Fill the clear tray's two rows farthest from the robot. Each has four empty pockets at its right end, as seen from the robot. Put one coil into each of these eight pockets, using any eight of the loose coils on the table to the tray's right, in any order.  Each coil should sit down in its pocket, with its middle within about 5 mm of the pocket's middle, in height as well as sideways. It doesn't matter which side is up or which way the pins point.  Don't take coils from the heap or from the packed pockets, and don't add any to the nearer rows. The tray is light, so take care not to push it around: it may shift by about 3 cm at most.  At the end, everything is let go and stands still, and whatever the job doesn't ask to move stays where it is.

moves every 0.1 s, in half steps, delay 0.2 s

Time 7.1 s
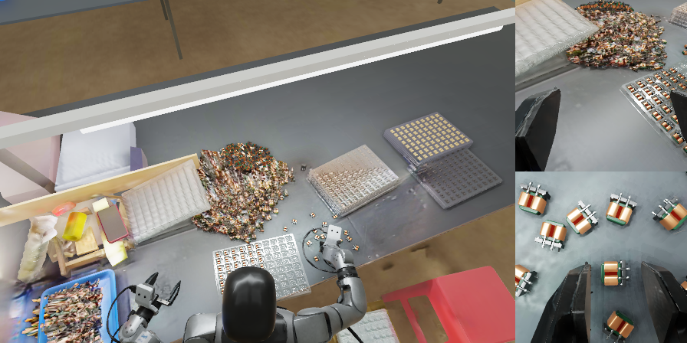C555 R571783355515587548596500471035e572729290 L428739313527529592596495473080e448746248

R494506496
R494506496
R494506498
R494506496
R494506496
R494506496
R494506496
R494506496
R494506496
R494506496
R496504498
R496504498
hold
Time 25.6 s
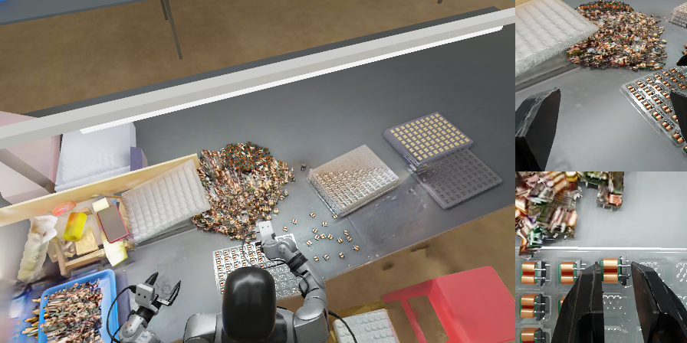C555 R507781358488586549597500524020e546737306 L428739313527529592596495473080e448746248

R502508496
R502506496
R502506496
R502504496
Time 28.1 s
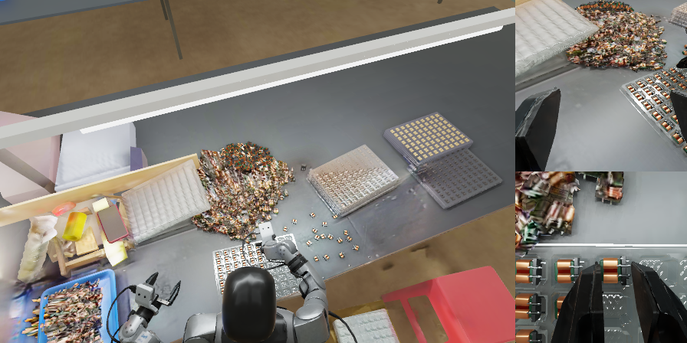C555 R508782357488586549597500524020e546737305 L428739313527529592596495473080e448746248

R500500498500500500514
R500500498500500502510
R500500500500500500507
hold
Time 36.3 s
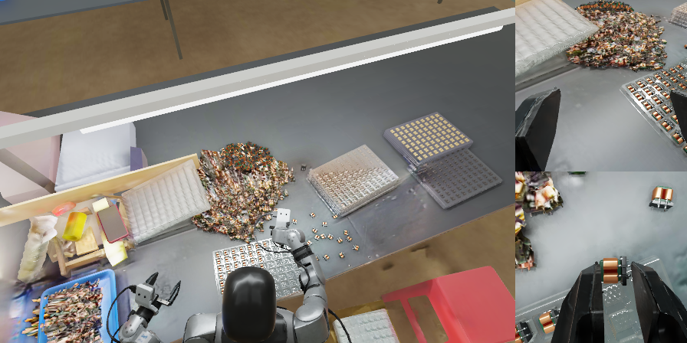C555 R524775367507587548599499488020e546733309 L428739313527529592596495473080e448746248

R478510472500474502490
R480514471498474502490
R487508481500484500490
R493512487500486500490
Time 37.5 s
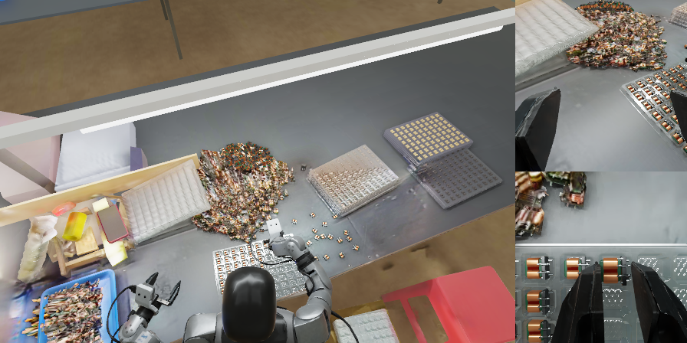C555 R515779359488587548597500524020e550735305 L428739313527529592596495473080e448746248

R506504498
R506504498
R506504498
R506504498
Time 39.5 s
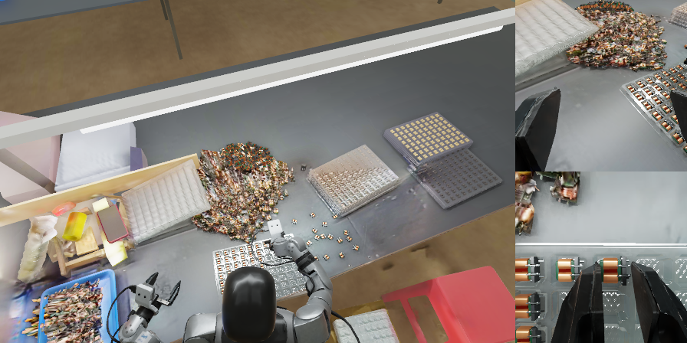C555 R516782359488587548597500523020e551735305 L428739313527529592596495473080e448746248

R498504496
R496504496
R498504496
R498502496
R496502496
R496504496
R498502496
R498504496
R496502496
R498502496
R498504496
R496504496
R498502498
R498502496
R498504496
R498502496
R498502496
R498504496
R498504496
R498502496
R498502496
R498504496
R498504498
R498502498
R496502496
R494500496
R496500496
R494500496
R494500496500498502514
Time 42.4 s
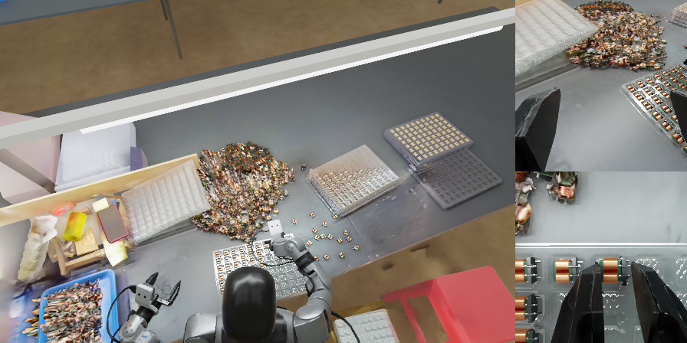C555 R516782359489587548597500523020e551735305 L428739313527529592596495473080e448746248

R494500496500498502510
R494500496500498502507
hold
hold
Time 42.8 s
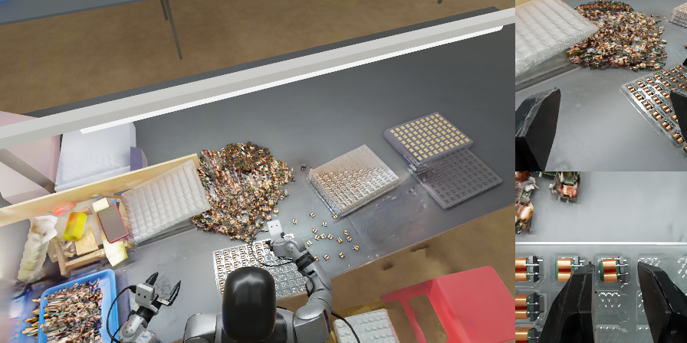C555 R516782359488587548597500523029e551735305 L428739313527529592596495473080e448746248

hold
R498496498
R498492498
R500484498500500500506
R500474500500500500506
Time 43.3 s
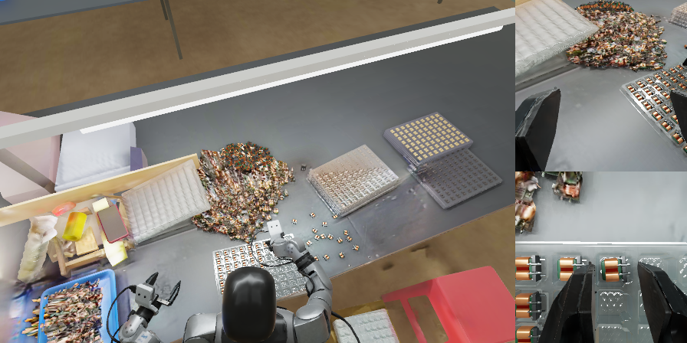C555 R516782359488587548597501524029e551735305 L428739313527529592596495473080e448746248

R508468501500508500500
R516466501500516500500
R530470502500524502500
R542476499500528502500
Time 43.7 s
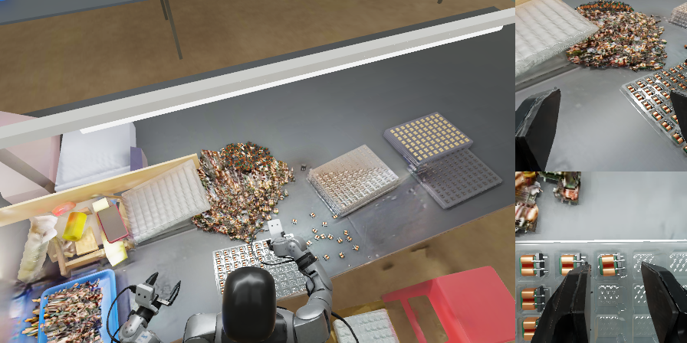C555 R517778359490587548598500521035e551735305 L428739313527529592596495473080e448746248

R554482498500534502500
R562482502500538500500
R566486502500542502500
R568490500500542502500
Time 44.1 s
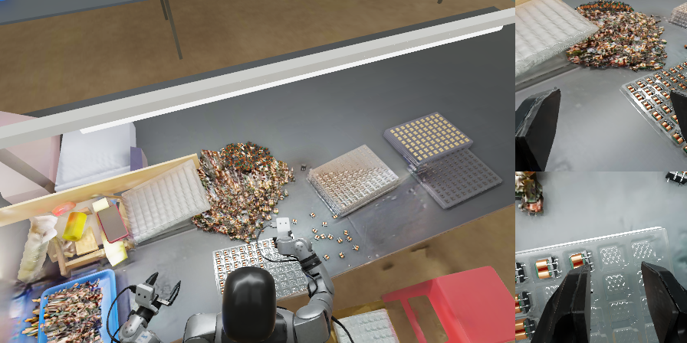C555 R524775359498587549600500506035e552736303 L428739313527529592596495473080e448746248

R566494500502544502500
R564496500502544500500
R560500502502546500500
R558504502502544500500e491512491
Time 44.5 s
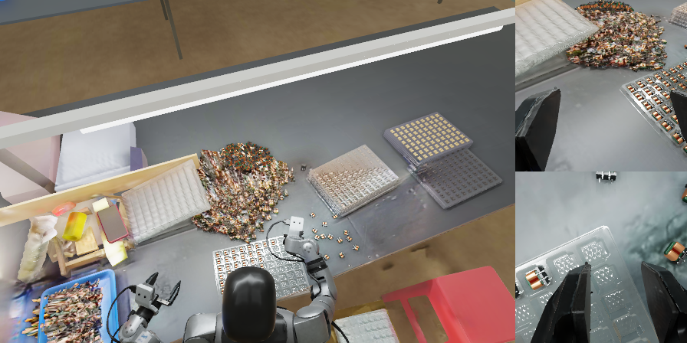C555 R537774359512588547597500477035e555738300 L428739313527529592596495473080e448746248

R538506501500530500500e488510495
R536508498500528498500
R534508498498530498500
R528510498498526498500
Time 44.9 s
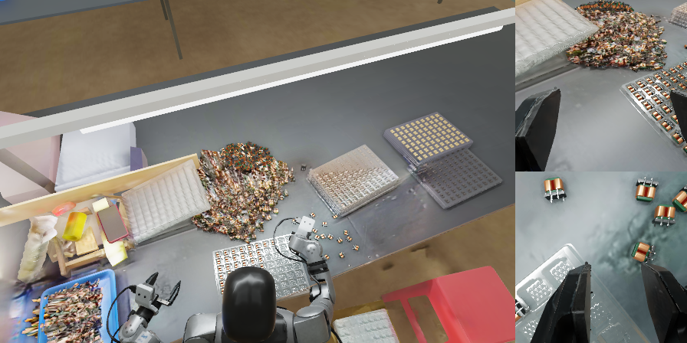C555 R545774359521587544590501456035e554739298 L428739313527529592596495473080e448746248

R524512498498526498500
R518510499500524498500
R516512499500522500500
R514506499500516498500
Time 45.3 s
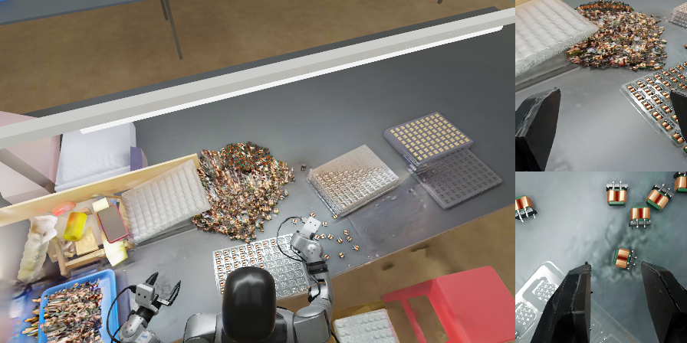C555 R550776359528588539581500442035e553740298 L428739313527529592596495473080e448746248

R510508499500518498500
R506512498500522498500
R506512500500520498500
R506508502500516496500
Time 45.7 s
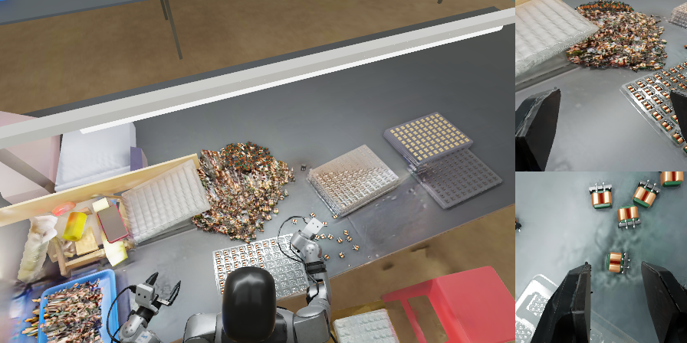C555 R552778359533588535574500432035e551741298 L428739313527529592596495473080e448746248

R504502502500508498500
hold
hold
hold
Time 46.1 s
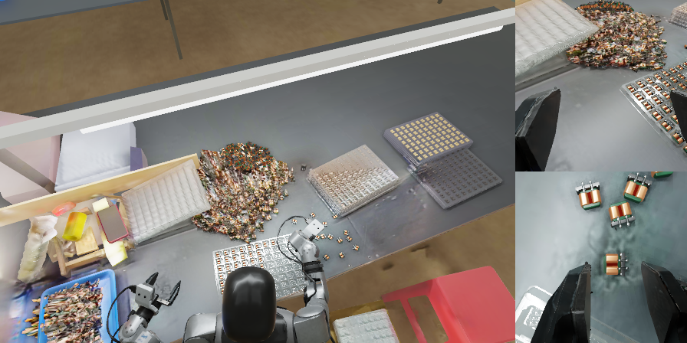C555 R553780359536588532567500426035e549741299 L428739313527529592596495473080e448746248

hold
hold
hold
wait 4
R502504500
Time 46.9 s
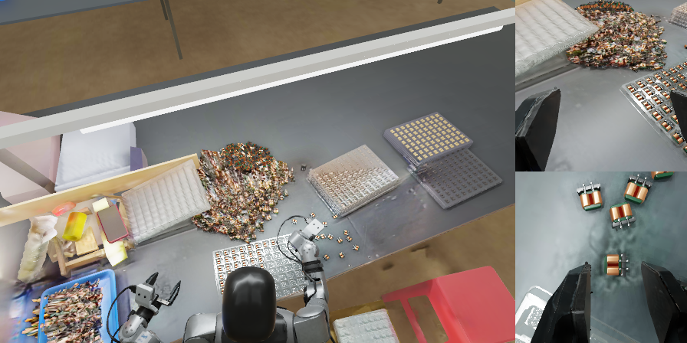C555 R553779359536588532567499426035e549741299 L428739313527529592596495473080e448746248

R504508500
R504512500500498500500
R504516500
R502514498
R502516496
R502518496
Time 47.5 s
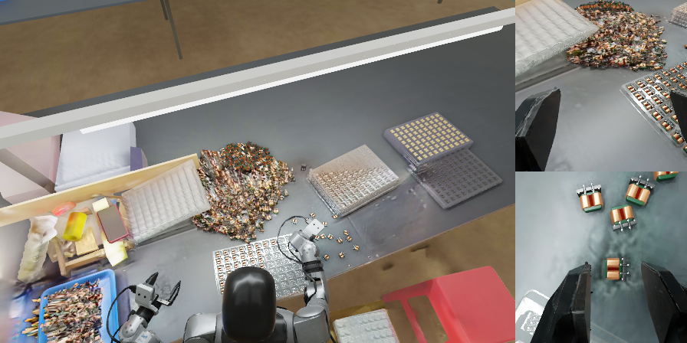C555 R554781359536587533568499427035e549741299 L428739313527529592596495473080e448746248

R500516496
R500516496
R498514496
R498514496
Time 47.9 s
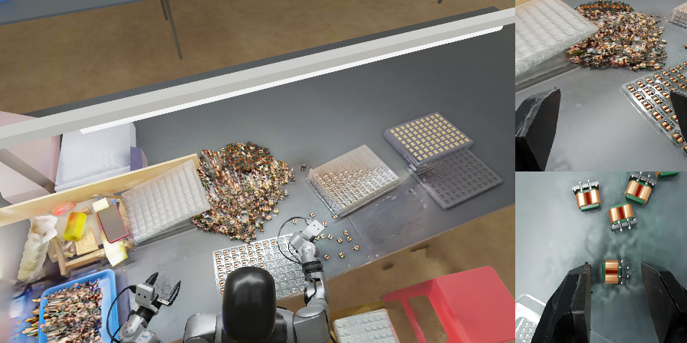C555 R554783359537587533568499427035e549741298 L428739313527529592596495473080e448746248

R498512496
R498510496
R496508496
R496506496
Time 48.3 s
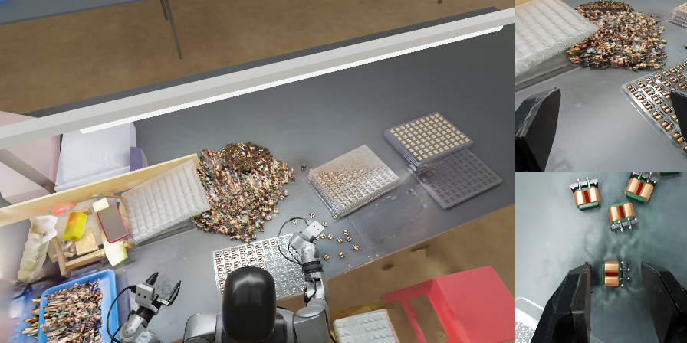C555 R555784359537587533568499427035e549741298 L428739313527529592596495473080e448746248

R496506496
R498506496
R498506496
R498506496
R498506496
R498506496
R498504496
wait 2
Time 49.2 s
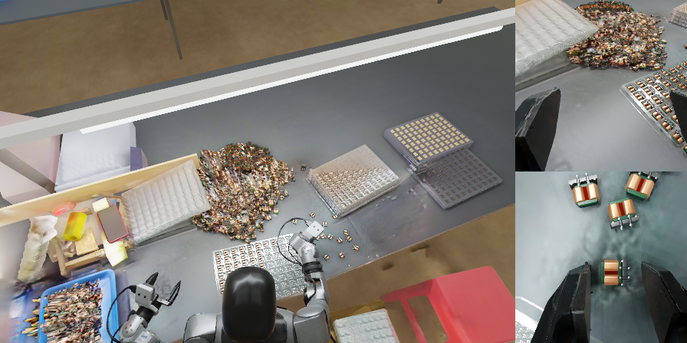C555 R554785359536587532568499427035e549741298 L428739313527529592596495473080e448746248

hold
hold
R498498502500500500465
R498498502500500500465
R500500500500500500480
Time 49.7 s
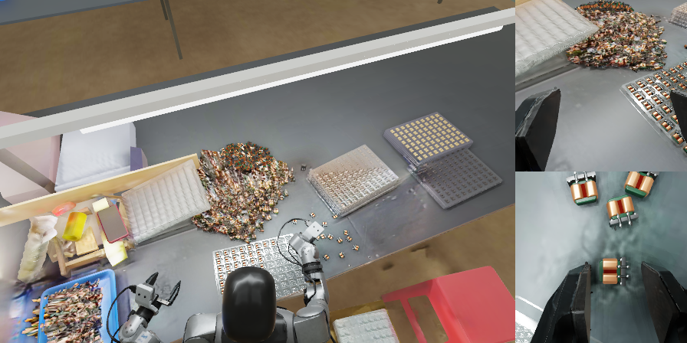C555 R554785359536587532568499427028e549741298 L428739313527529592596495473080e448746248

R498500502500500500481
R498498502502500500481
R500498502500500500481
R498494502
R500492500
R500480502
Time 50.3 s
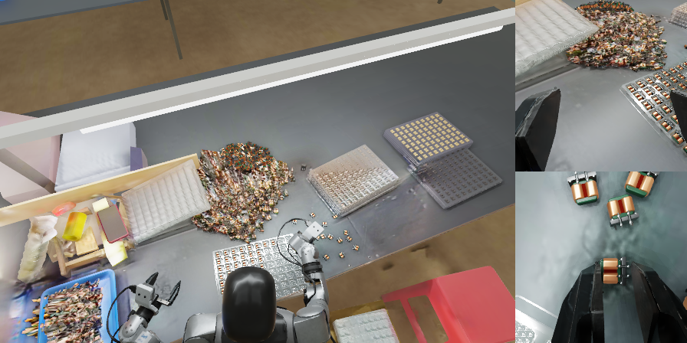C555 R554785359536587532568499427020e549742298 L428739313527529592596495473080e448746248

R498470504
R496466506502492500490
R491464507502482500490
R477466509502474500490
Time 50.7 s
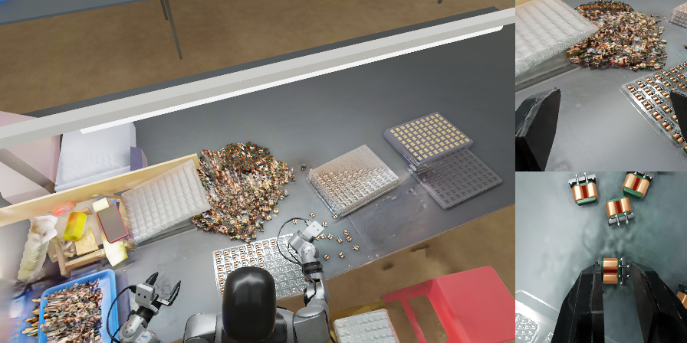C555 R554782358537587532568498427020e549741298 L428739313527529592596495473080e448746248

R463468508502470502490
R451472509502464502490
R445476508502460500490
R441482508500458500490
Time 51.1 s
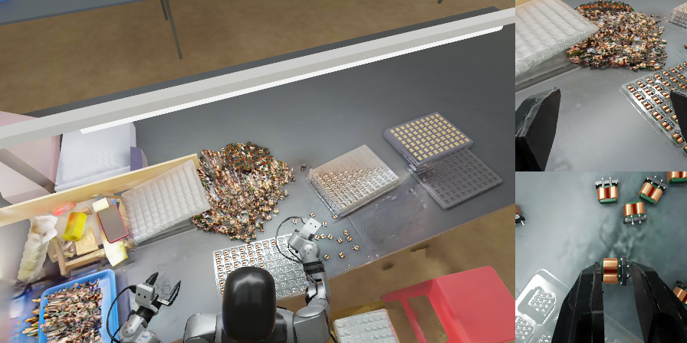C555 R550777359531587537578499438020e550741298 L428739313527529592596495473080e448746248

R439486508500456500490
R439492508500454502490
R441496508500454502490
R445502506500454500490
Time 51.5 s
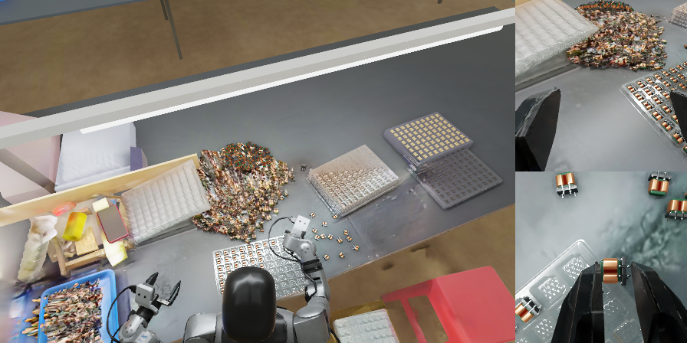C555 R539775360521587544591499459020e550740300 L428739313527529592596495473080e448746248

R452506505500456500490
R472506502500470500490
R478508503500472500490
R478510505500472500490
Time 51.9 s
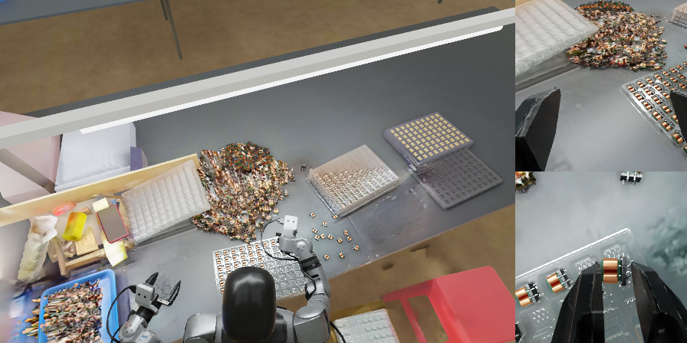C555 R530775361508587548599500484020e550738302 L428739313527529592596495473080e448746248

R482508505500476498490
R486510503498476500490
R490510503500476500490
R492510503500478500490
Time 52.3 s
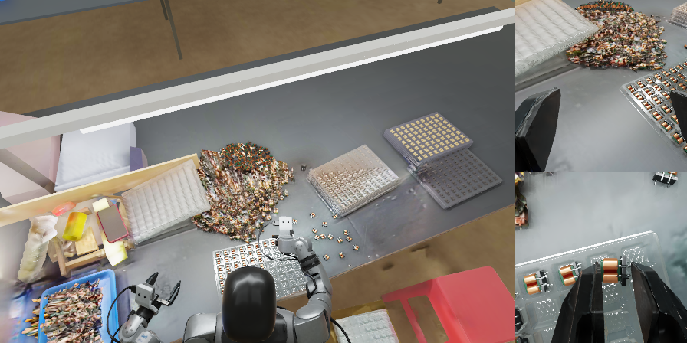C555 R525777361500587549600500500020e551737303 L428739313527529592596495473080e448746248

R492512501500476500490
R496510504500474500490
R502508504500480500490
R500506504500486500490
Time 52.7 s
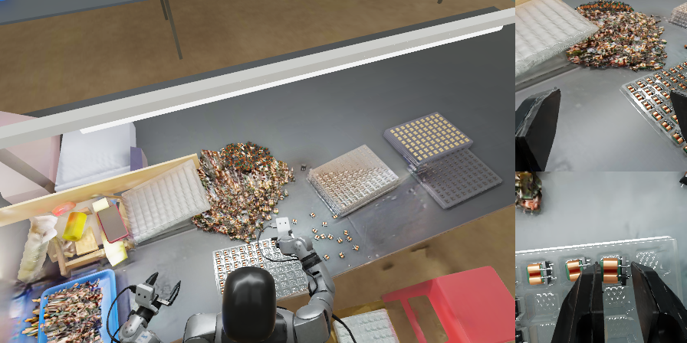C555 R523779360492587548599500515020e553735304 L428739313527529592596495473080e448746248

R502502504500494500490
R504498506
R504494506
R506494506
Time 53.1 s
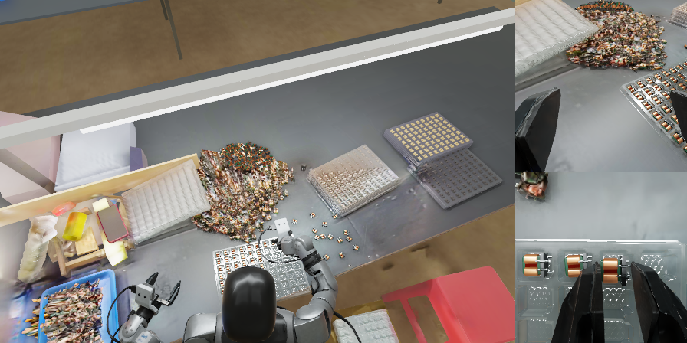C555 R523781360488588547597500524020e554734304 L428739313527529592596495473080e448746248

R506494506
R504494506
R504494506
R504494506
R504494506
R504494506
R504494506
R504494506
R504496504
R502496504
hold
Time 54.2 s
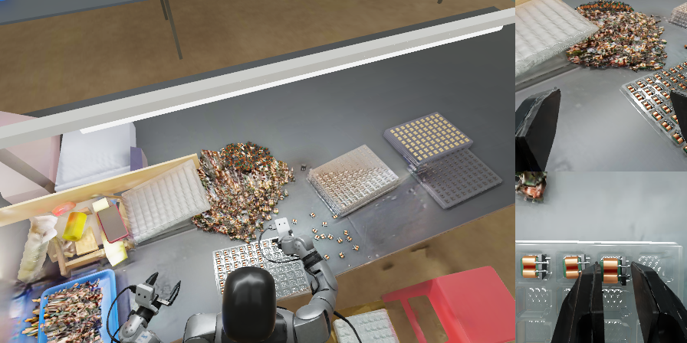C555 R523781360489587547597500524020e555733305 L428739313527529592596495473080e448746248

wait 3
R500502498
R500504498
R500506498
R500510498
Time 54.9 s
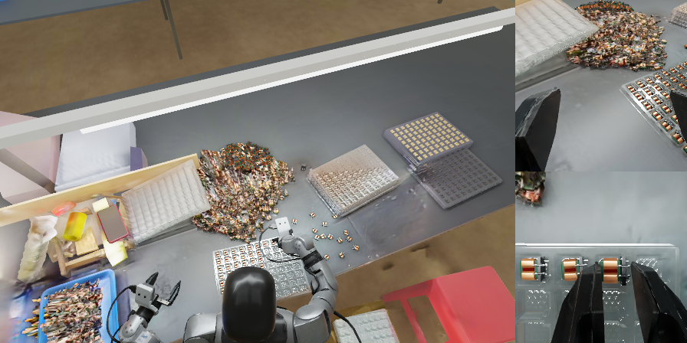C555 R524780361489587548597500524020e555733305 L428739313527529592596495473080e448746248

R500512496
R500514494
R498512494
R498512496
